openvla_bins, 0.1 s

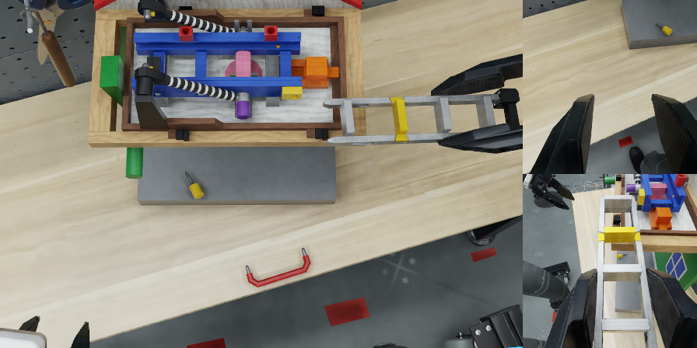R 144 -44 538, -91 17 39, -7 -96 28, 35. L -185 142 639, 8 -60 80, 99 11 -2, 41. Camera 791, 0 -26 -96

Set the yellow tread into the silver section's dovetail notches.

128 122 130 128 131 129 0 128 128 128 128 128 128 130
